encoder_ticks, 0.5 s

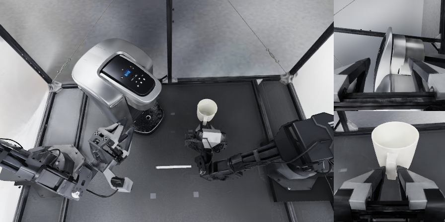R joints 8 24 28 -68 85 142, 149 -129 116, 94 -11 -32, -11 -99 2, 16. L joints -27 -15 49 -85 -83 138, 73 138 298, 82 -57 -1, -9 -11 -99, 59. Camera -143 18 841, 44 0 -90, -3 -100 -2
2139,2316,2363,1273,3014,3663,16,1739,1877,2606,1079,1099,3618,59

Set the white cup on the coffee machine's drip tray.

2144,2306,2365,1262,3017,3667,0,1739,1877,2606,1079,1099,3618,60
